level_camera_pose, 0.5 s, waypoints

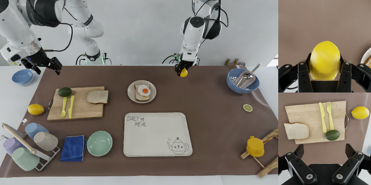R -424 556 524, -3 99 13, -100 -4 1, 88. L 282 735 704, 2 100 -1, -85 1 -52, 53. Camera 889, 1 80 60, 100 -1 0
R394639381497599513400496501088 L570684426502600499415501448053

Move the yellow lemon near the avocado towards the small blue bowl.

L562712426500600500414500448013
